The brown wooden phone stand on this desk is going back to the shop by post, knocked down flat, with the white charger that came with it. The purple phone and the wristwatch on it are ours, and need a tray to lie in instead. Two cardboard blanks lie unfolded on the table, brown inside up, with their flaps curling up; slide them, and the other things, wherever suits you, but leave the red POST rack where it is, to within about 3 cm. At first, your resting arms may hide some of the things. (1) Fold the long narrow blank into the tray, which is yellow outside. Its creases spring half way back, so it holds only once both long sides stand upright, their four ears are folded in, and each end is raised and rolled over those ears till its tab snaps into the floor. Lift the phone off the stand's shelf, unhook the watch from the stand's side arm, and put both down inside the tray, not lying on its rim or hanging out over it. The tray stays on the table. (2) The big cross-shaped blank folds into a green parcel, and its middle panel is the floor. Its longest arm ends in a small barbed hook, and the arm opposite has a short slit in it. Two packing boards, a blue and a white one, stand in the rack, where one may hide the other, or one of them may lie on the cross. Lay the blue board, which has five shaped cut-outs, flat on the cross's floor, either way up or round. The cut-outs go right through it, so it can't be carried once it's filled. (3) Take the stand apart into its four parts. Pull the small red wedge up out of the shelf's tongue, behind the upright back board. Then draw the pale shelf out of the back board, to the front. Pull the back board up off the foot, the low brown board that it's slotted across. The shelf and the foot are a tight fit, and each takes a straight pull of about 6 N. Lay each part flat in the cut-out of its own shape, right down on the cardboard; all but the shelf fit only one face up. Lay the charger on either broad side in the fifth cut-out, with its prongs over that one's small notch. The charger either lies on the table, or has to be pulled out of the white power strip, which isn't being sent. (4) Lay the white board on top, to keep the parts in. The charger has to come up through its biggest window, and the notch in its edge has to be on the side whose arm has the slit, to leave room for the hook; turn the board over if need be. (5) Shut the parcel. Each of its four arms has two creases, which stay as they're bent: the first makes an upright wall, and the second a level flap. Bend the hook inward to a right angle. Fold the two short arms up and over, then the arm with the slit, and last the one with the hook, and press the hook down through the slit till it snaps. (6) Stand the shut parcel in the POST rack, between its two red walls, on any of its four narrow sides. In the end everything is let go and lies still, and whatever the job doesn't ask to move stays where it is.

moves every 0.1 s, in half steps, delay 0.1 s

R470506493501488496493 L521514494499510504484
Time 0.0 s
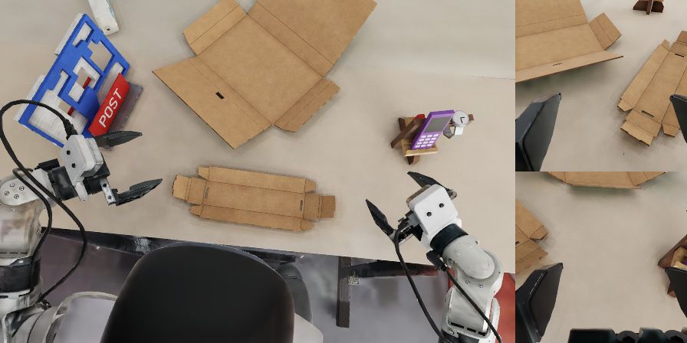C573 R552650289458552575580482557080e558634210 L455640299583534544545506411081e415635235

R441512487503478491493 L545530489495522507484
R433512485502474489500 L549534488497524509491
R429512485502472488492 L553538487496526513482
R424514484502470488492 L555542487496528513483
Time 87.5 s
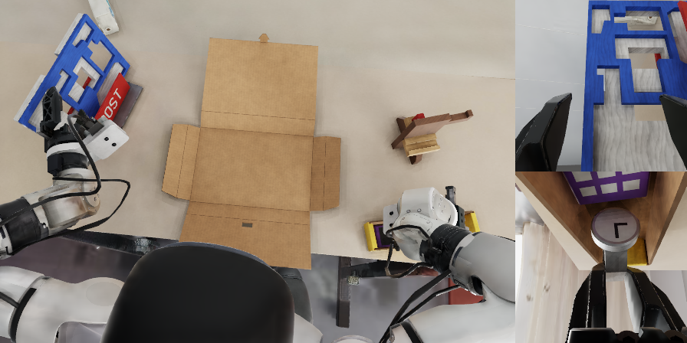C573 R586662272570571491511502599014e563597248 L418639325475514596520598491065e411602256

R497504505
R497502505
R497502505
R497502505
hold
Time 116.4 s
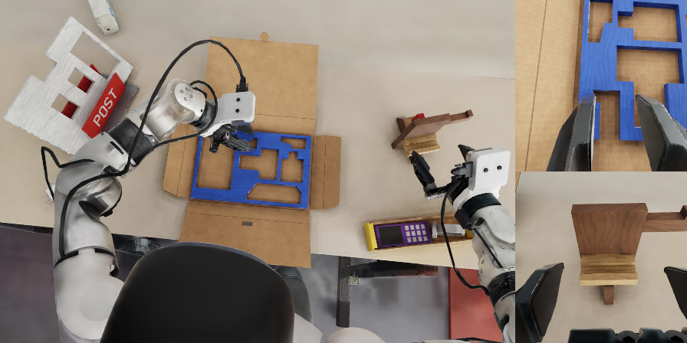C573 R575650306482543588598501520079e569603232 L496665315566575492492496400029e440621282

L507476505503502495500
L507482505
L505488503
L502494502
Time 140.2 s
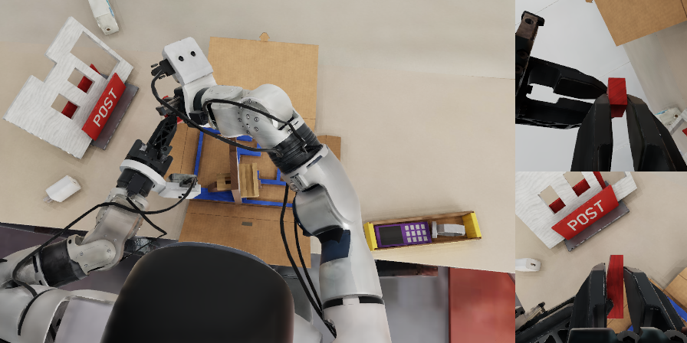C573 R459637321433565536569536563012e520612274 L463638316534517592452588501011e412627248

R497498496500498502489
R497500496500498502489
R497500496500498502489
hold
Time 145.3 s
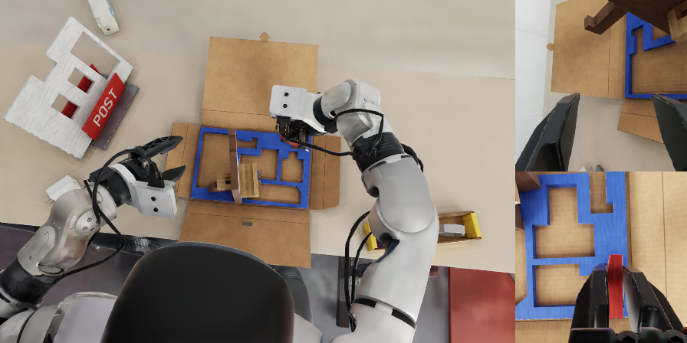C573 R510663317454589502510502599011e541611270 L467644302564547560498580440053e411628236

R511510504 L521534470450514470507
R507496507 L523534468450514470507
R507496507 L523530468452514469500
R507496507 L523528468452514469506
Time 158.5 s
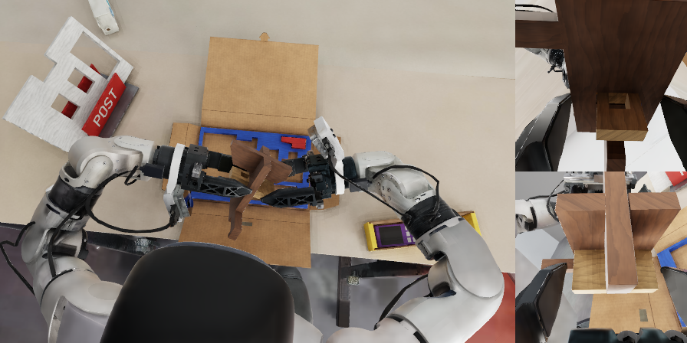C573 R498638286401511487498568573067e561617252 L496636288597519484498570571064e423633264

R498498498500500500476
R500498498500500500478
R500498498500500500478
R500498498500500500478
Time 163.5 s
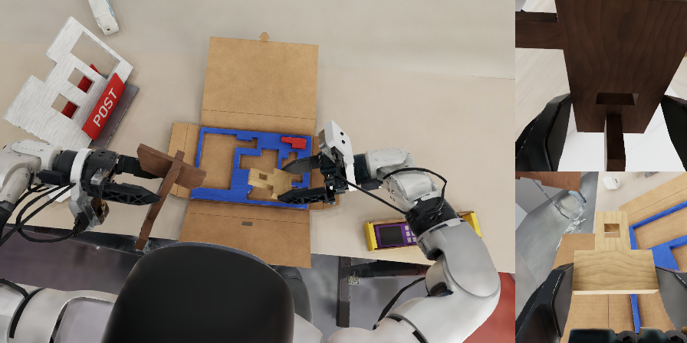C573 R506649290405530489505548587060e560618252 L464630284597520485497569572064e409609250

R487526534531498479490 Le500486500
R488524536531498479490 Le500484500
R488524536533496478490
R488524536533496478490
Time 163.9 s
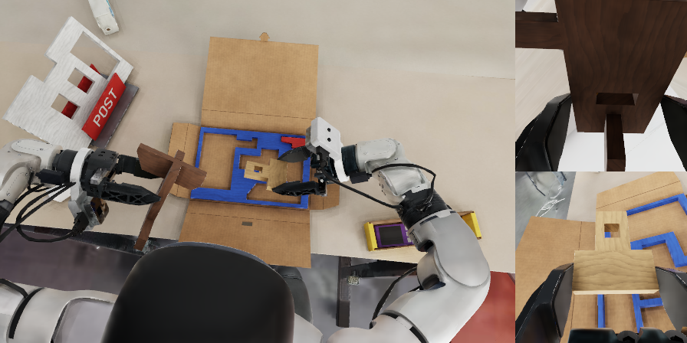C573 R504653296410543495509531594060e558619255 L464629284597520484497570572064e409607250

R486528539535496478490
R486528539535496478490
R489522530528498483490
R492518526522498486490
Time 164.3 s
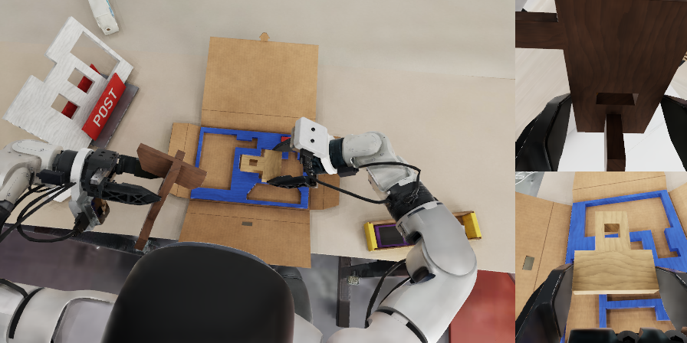C573 R502659301416554501510512599060e555620258 L464629284597519485498570572064e409607250

R491516522518498489490
R491514518515498491490
R494512513511498494490
R493512509508498497490 Le500488500
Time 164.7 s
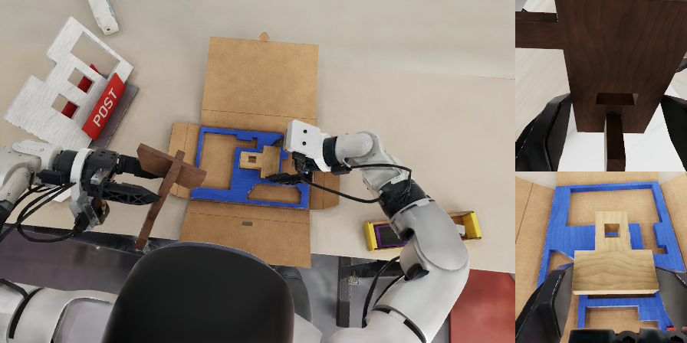C573 R502662304419559506510503600060e553621259 L464629284597519485498570572064e409607250

R493514507 Le500488500
R495514505
R496516503
R496510501
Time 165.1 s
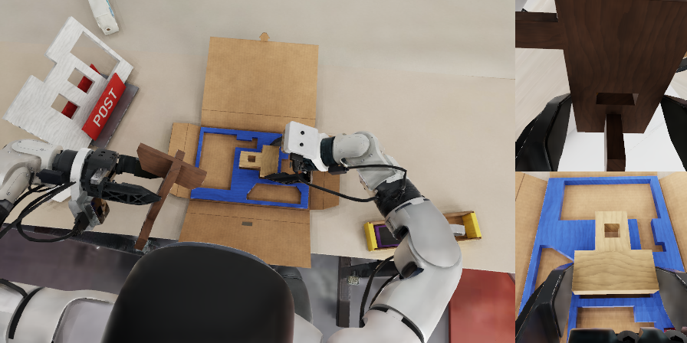C573 R502665305420560507509500600059e552622260 L464629284597519485498570572064e409606250

R494504501
R494500501
R494498499
R494498499
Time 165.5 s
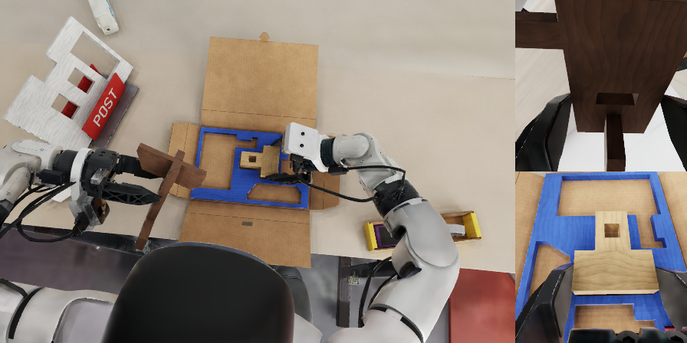C573 R502666305420560508510500600059e552623260 L464629284597519485498570572064e409606250

R492498499
R494498501
R496498501
hold
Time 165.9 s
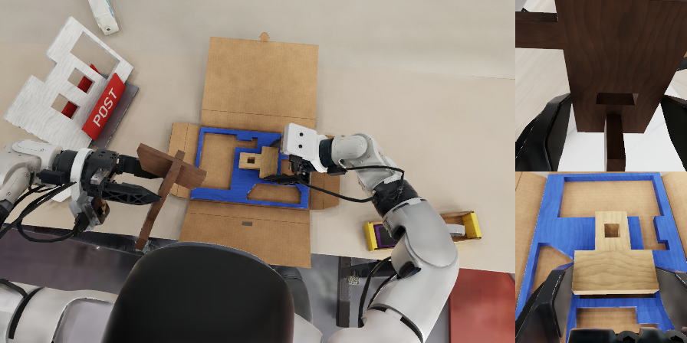C573 R501666305420560507509500600059e552623260 L464629284597519485498570572064e409606250

hold
hold
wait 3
R500504502
R500508502
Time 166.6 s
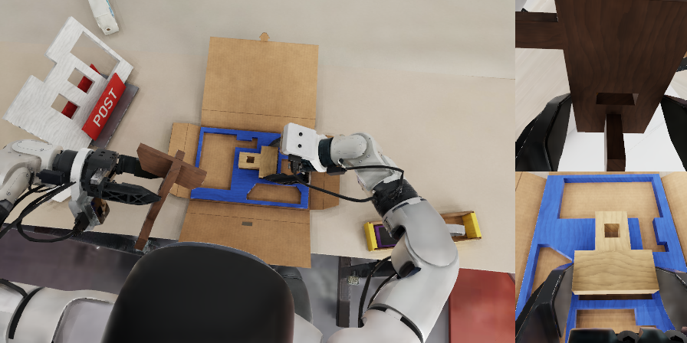C573 R501666305420560507509500600059e551623260 L464629284597519485498570572064e409606250

R503510504
R505512503
R504514499
R504516497
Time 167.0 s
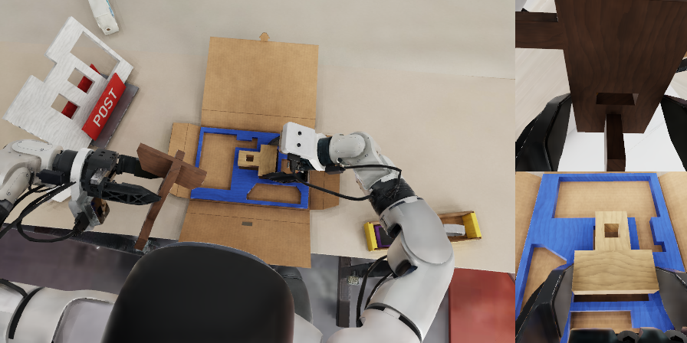C573 R501667306420559508509499600059e550624260 L464629284597519485498570572064e409606250

R506516497
R504516497
R503514495
R503510495
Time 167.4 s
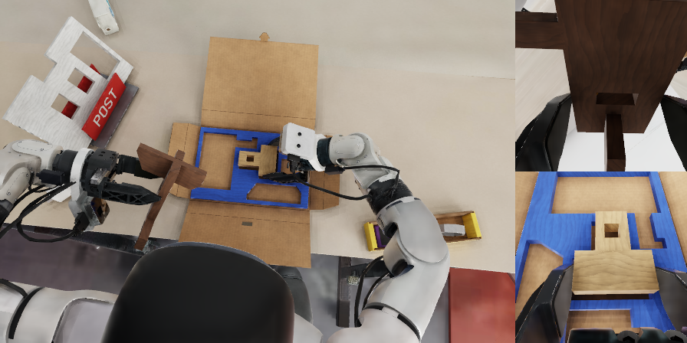C573 R501668307420559508509499600059e549624261 L464629284597519485498570572064e409606250

R503508495
R503508495
R503508495
R503508495
R503508495
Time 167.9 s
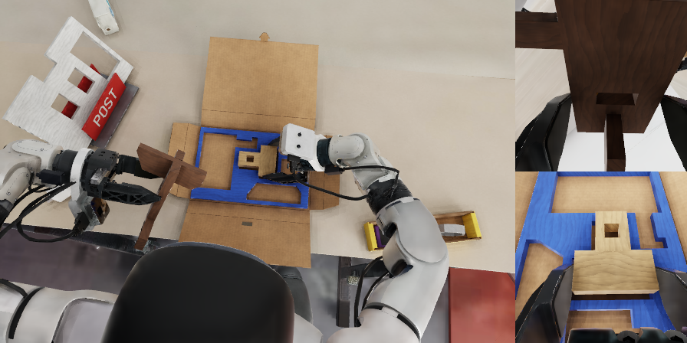C573 R501668307420559508509499600059e549625261 L464629284597519485498570572064e409606250

R503508495
R503508495
R503506495
R501506496
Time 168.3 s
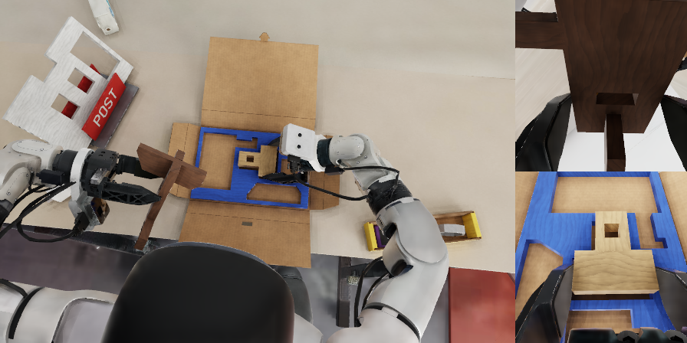C573 R501668307419559508509498600059e549625261 L464629284597519485498570572064e409606250

R502504498
R502504498
R502504498
R501504496
R501504496
R502504498
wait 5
R501500496
R501498496497498496490
R503496495
R505494495
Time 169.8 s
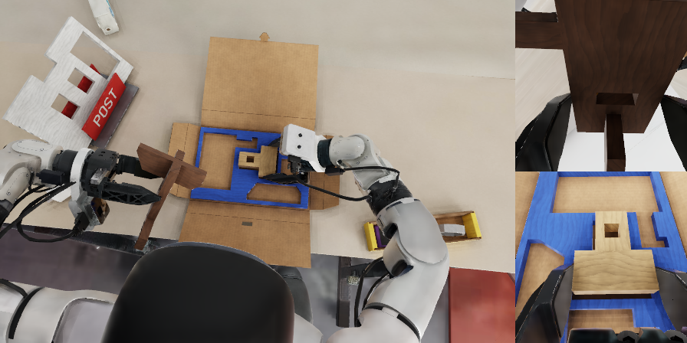C573 R501669306420559507509500600059e550625260 L464629284597519485498570572064e409606250

R502494500
R500498502
R499502504
R499504504
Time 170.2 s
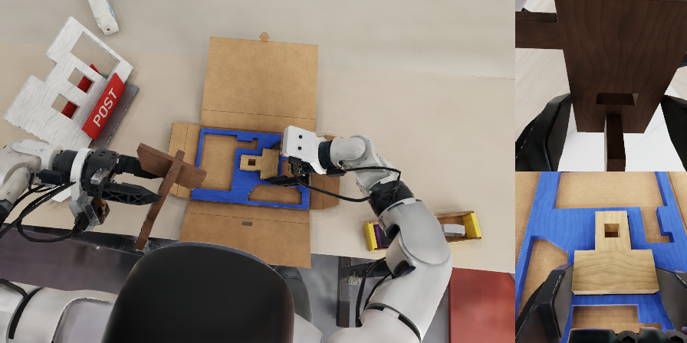C573 R502669305420560506509501600059e550624260 L464629284597519485498570572064e409606250

R499504504
R499504504
R498502502
R498502502
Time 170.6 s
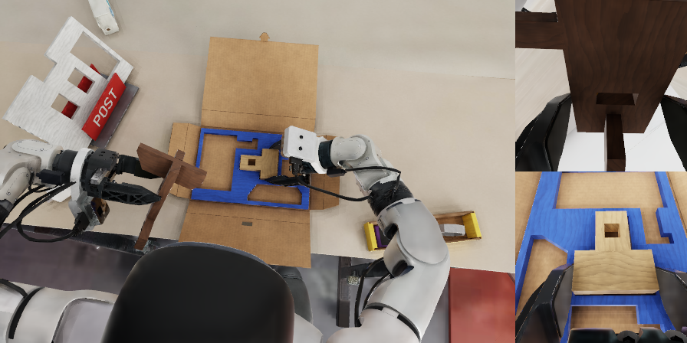C573 R502669305420559506508500600059e550625260 L464629284597519485498570572064e409606250

hold
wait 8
R498502502500502498514 L507500503486496502490
R498504502500502498508 L511500508470492505490
R498486502500502498506 L516500510457488507490
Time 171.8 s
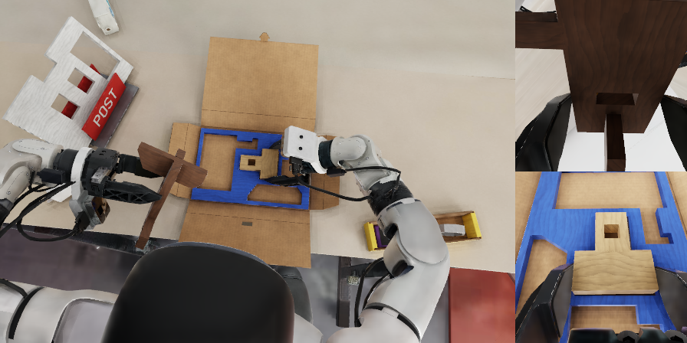C573 R502669306420559507508500600064e550625260 L465629285597520485496572570064e409606251

R498470498 L516504510451488510490
R498454498 L517508507447488511490
R497442505506500501500 L517508507447488509490
R503428506525500504495 L515510506447488509490
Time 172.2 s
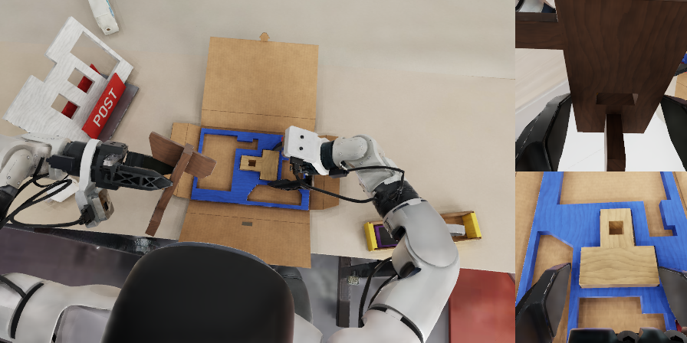C573 R503668303423563504509504600067e553622259 L468628287597522487487586550064e410607255

R514424502539502504495 L517506505449488508490
R522420498551502504492 L517504505449488508490
R519422495555500503495 L517502505448488506490
R517420495558498505492 L519502505448490506490
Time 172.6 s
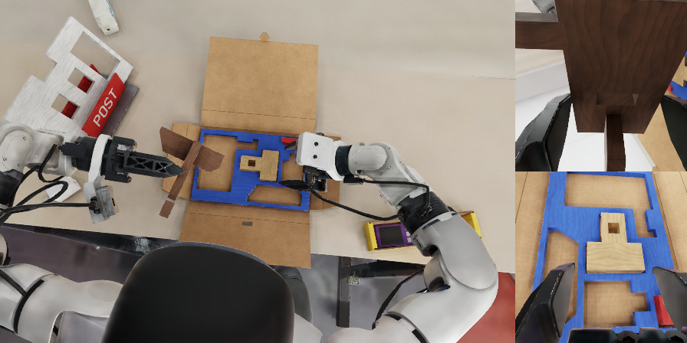C573 R509660302424563517511488599060e560617252 L471629290596525489478595523064e412608259

R517418495558498505495 L519502505448490506490
R511420494558500505492 L519500505448490506490
R507424495559500502495 L519502505448488504490
R497430494559500502495 L517502505448488504490
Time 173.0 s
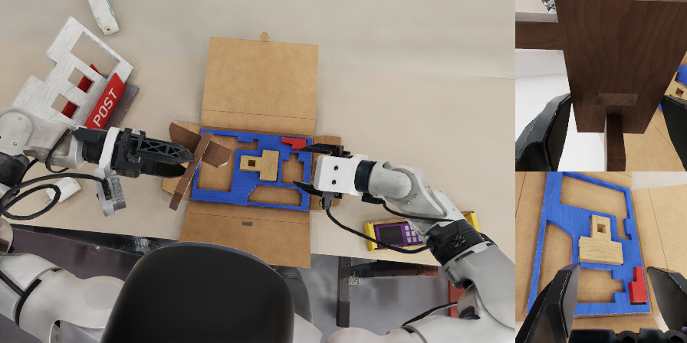C573 R514652299426557534512461591051e566612243 L474629292595528488472596496064e414606263

R491432495559500502500 L517504507448486506490
R483438493557500503500 L518504511448486506490
R477442494557498501500 L518504509448486506490
R468448491557498501500 L518504509448486506490
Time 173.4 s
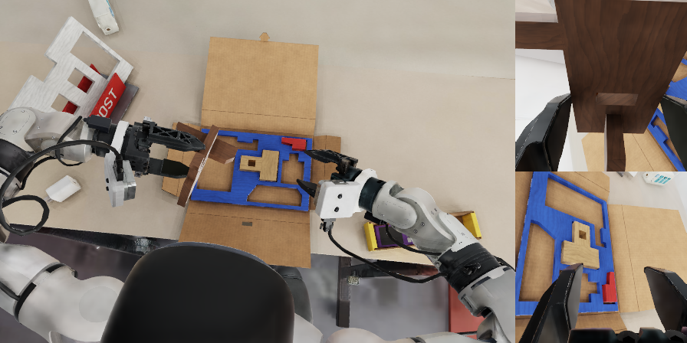C573 R515645297428546551513436576048e568608236 L477630294595530488468589469064e416603266

R462452492557500501500 L522502509450488506490
R460456492555502501500e502516486 L522502509450488506490
R458458493555502499500e500524490 L524500508450488506490
R456456493557500499500 L522500511450488506490
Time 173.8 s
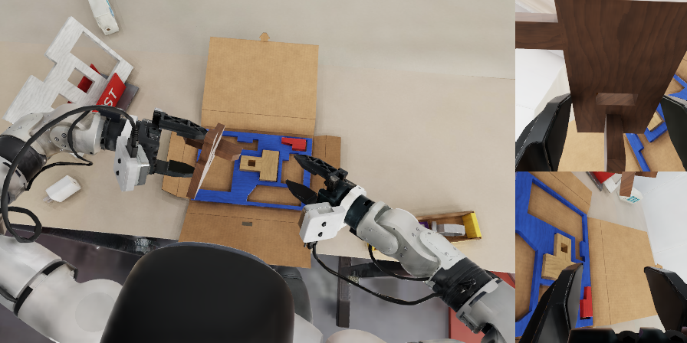C573 R510642295429532563513418556048e569609233 L480630296594532488467575443064e418601268

R456452493559500499500 L524498510452490506490
R469464495541500501500 L524498510452490506490
R483474497523498502500 L524496510455490507490
R491480497509496503500 L524498508455490507490
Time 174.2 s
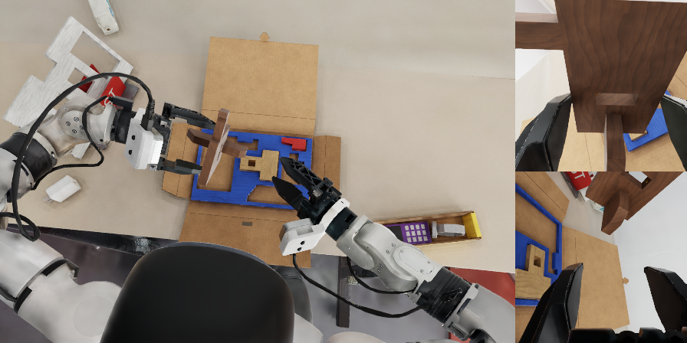C573 R504638294431516570512407533048e568614233 L483630298593533486469555422064e419599270

R491482495505496505500 L524498508455490507490
R493482497505496505500 L524498508455490507490
R493482497505496503500 L524496510455490507490
R493484497505496503500 L524496510455490507490
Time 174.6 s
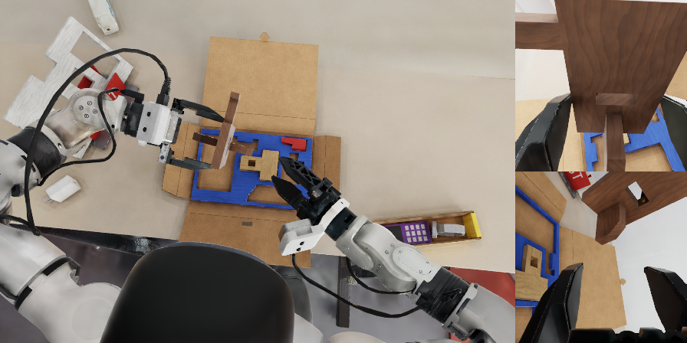C573 R504638294430515570512406532048e568614233 L486631300593534484474530408064e421598272

R496488499 L524496510455490507490
R498494500 L524496510455492507490
R498496500 L524494510457492507490
L518492509472494505490
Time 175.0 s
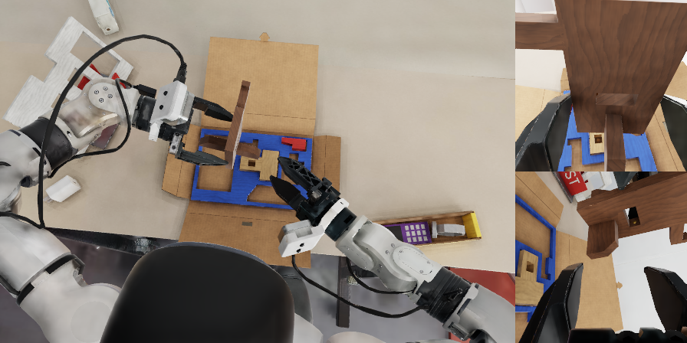C573 R503636293429513570513406531048e568614233 L489631302592534481479501402064e423597274

L515490508476494504490
L517488507476494504490
L519488507476496502490
L520488509474496502490
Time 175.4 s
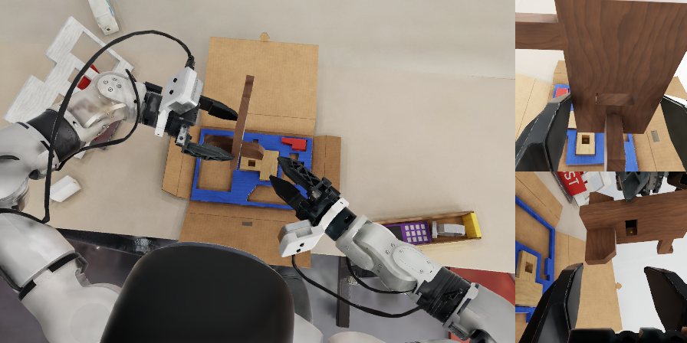C573 R503636293429513570513406531048e568614233 L491632303592534480485483403064e426597276

L520490509472494503490
L520488509474496504490
L515488506486498500490
L511488502e503506504
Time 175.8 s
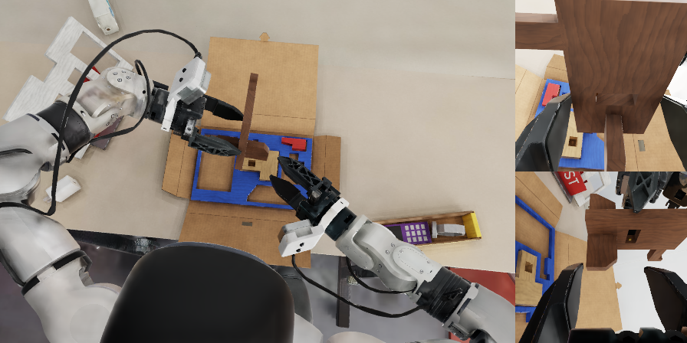C573 R503636294429513570513406531048e568614233 L493632304592534479491466406064e428597278

L508486501
L506488501506504499490
L506490501506504499490
L504492501
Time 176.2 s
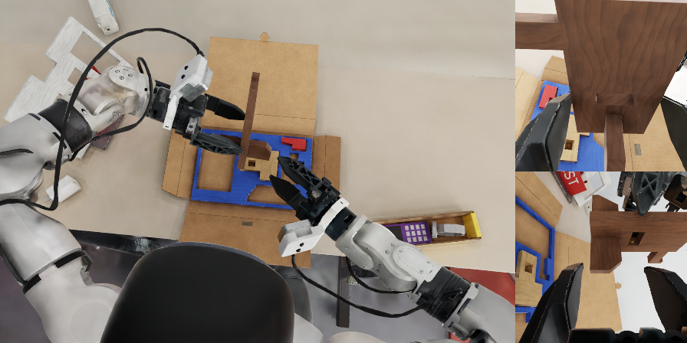C573 R503636294429513570513406531048e568614233 L493631305592533478491464407064e429598278

L504492499
L504494499
L504496499
hold
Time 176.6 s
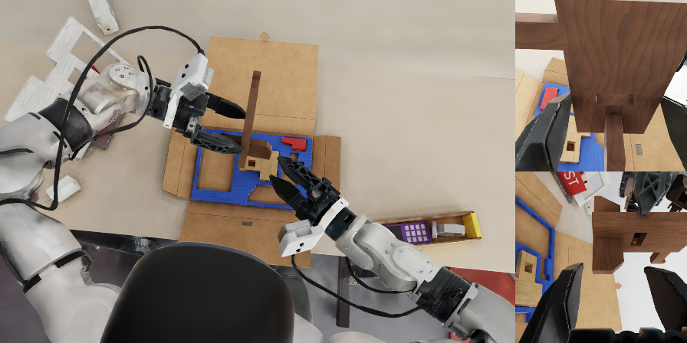C573 R503636294429513570513406531048e568614233 L494630305592533478490466407064e429598279

hold
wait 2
R481506521
R460510543498502500500
R459516549
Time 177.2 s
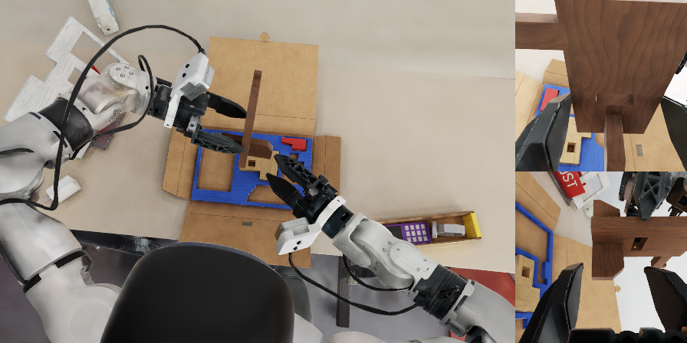C573 R500635295428511569514406530048e567616235 L494630305592532478489466407064e429598279

R475520543495504497500
R488518528
R493512517
R499508508
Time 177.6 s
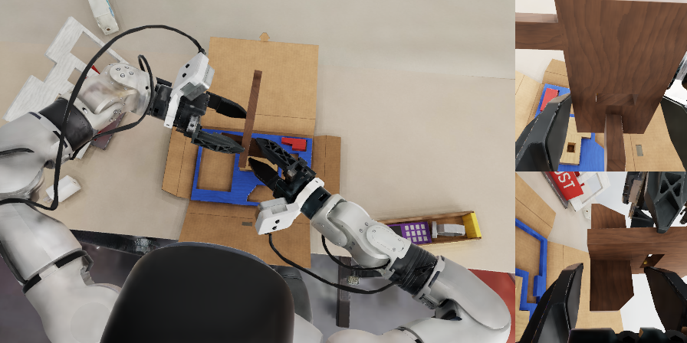C573 R495637301429512569515406532048e564622242 L494630305592532478489466407064e429598279

R501504504
R503502504502502498475
R503502504502500498475
R502502502500500498487
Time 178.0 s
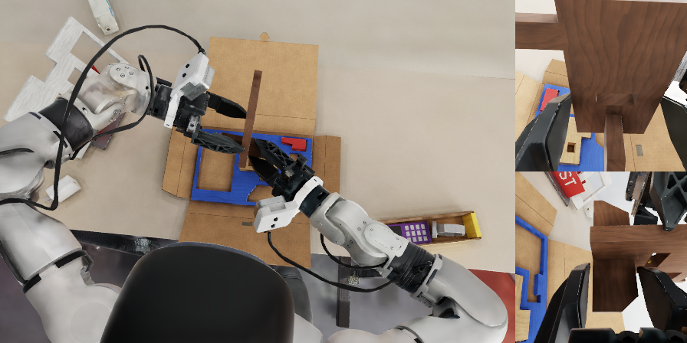C573 R495638302429513570514406532034e564623242 L494630305592532478489466407064e429598279

R502502502500500498492
R502502502500502500492
R500502502500500500492
R502500502
hold
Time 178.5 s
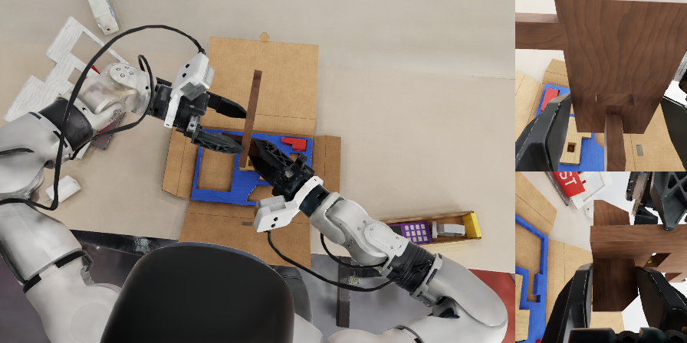C573 R495638302429513569514406532031e564623242 L494630305592533478489466406064e429598279

R500500500500502500469
hold
hold
R501512496495500497490 L503490504504498497490
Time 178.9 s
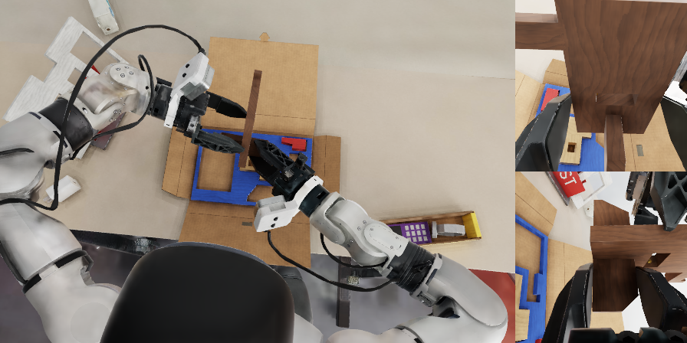C573 R495638302429513570514406532031e564623242 L494630305592533478489466406064e429598279

R501524492491498495490 L505480507505498493490
R500536490487498492490 L508470509509498490490
R502544488484498490490 L508462511510498488490
R502536489487498492490 L508466511508498489490e495508497
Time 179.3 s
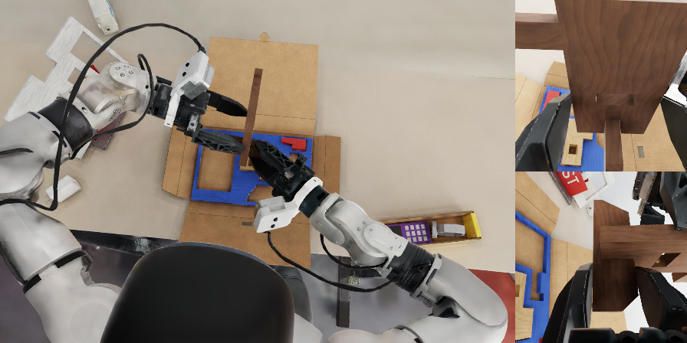C573 R495640302430516569512407534031e564623242 L494629305592531479489468406064e429598279

R501520492493498497490 L503478508503498493490e496510499
R499512494 L499492506
R497514492 L497490509
R497512492 L497492509
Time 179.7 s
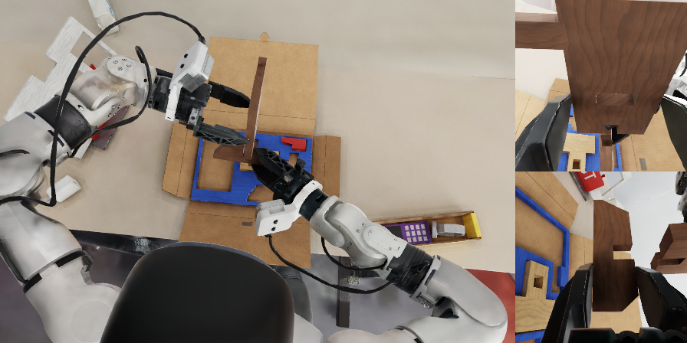C573 R495644301430522568509408539031e564623242 L496624306594527479487471405064e429598278

R495510493 L499492508
R497510494 L501492506
R495512495 L501492504
R495512493 L499490506
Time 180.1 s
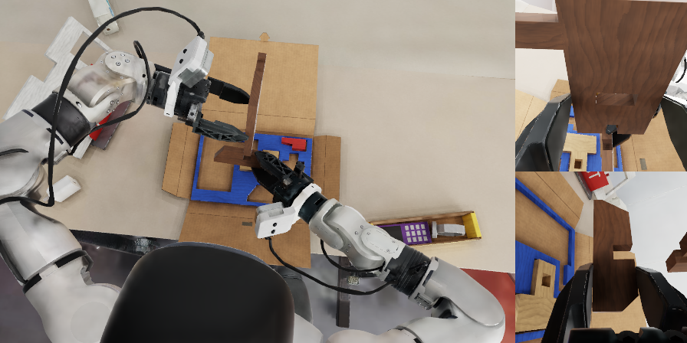C573 R495646300430522568509408539031e563624241 L496623307594528479488472405064e429597279

R493506493505500505490 L499492506497498505490
R491502495509500507490 L497494507493498507490
R489498496511500508490 L497496505491500510490
R489498496513500508490 L497500505489498510490
